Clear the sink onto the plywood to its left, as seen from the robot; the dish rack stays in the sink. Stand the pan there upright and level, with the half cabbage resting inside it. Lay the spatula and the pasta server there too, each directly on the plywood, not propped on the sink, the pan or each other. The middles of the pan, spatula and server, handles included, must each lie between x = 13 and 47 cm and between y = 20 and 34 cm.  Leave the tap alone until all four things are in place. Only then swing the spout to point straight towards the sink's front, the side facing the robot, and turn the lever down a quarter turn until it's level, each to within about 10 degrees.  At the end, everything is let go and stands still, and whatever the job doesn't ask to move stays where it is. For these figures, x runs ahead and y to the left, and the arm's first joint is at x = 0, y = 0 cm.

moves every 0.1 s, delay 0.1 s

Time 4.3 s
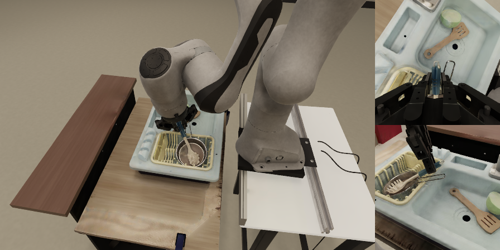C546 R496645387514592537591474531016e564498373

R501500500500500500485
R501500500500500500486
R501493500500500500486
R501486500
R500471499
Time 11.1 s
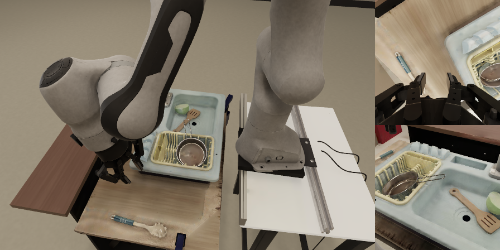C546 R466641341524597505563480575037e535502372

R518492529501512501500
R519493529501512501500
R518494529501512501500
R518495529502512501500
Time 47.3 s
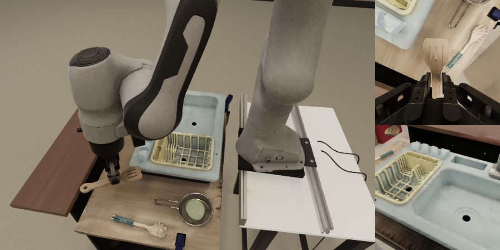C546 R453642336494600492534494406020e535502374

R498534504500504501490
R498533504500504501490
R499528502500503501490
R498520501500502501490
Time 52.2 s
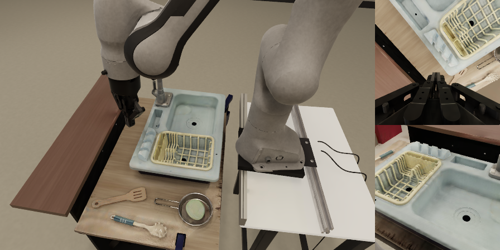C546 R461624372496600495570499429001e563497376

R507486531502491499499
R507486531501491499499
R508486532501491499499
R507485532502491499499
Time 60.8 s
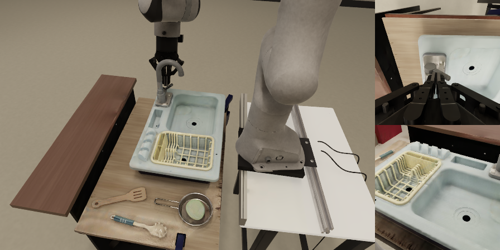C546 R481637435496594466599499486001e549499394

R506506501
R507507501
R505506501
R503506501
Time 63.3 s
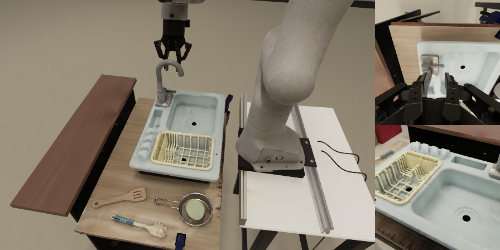C546 R487623443495594467599500486035e561498393

R504476511500499499540
R504485506500500499537
R502496502500500499528
R501499500500500499519
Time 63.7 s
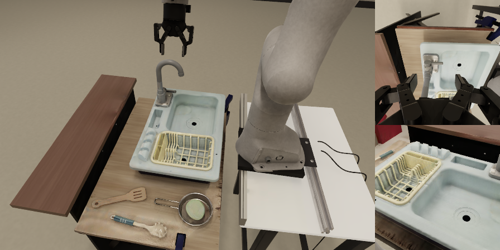C546 R487614447495594466599500486066e565498392

R501499499500500499510
hold
hold
hold
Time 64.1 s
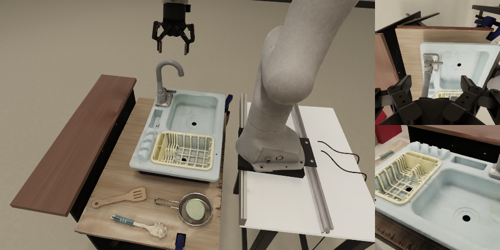C546 R487614447495594466599500486085e565498392

hold
hold
hold
hold
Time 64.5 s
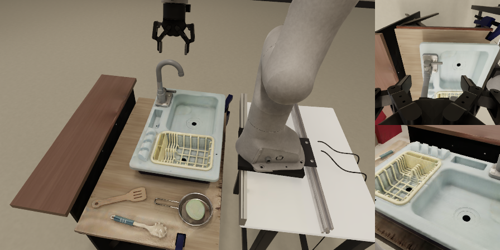C546 R488614447496594466599499486085e565498392

hold
hold
hold
hold
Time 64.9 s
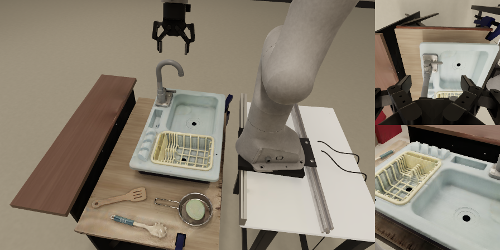C546 R488614447496594466599499486085e565498392

hold
hold
hold
hold
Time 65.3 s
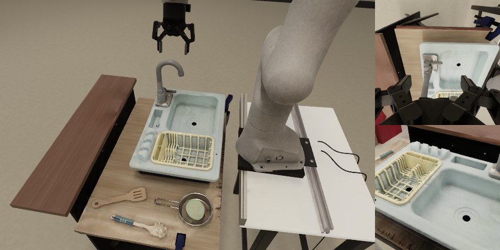C546 R488614447496594466599499486085e565498392

done
